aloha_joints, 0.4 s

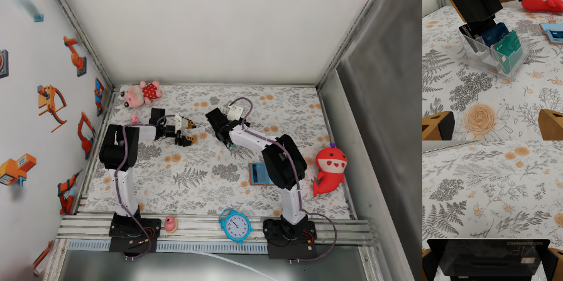R joints 38 118 85 -25 48 47, 453 -106 103, 73 -36 -58, -42 -91 4, 85. L joints -9 123 68 2 69 51, 411 88 64, 9 -96 -27, -100 -10 2, 66. Camera -118 -12 946, 48 2 -87, 2 -100 -1
[-0.155, 2.152, 1.188, 0.040, 1.210, 0.885, 0.71, 0.671, 2.066, 1.477, -0.442, 0.831, 0.827, 0.91]

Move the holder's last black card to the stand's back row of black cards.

[-0.155, 2.152, 1.188, 0.040, 1.210, 0.885, 0.71, 0.670, 2.071, 1.465, -0.436, 0.823, 0.835, 0.86]
